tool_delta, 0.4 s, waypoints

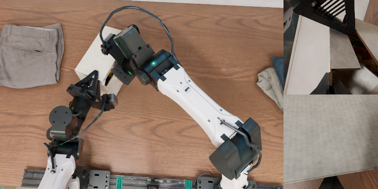R -73 706 318, -46 81 37, 61 -1 79, 0. L -144 692 277, 34 6 94, 25 96 -15, 3. Camera 921, 0 96 30, 100 0 0

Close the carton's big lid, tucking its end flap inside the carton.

R494499498501500500500 L498501500500498498497
